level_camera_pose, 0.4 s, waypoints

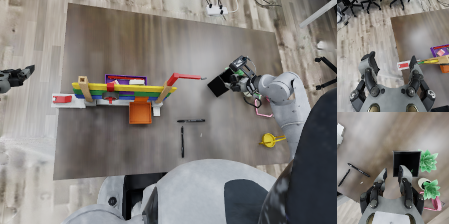R 480 728 353, -32 87 38, 77 0 64, 32. L -299 606 276, 11 56 82, 99 0 -13, 86. Camera 875, 25 94 25, 97 -26 0
R620682338468587538577500564032 L425651319511556582599500487086

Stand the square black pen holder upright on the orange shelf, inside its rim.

R617691342468587538577500563032 L425651319510556582599500488086
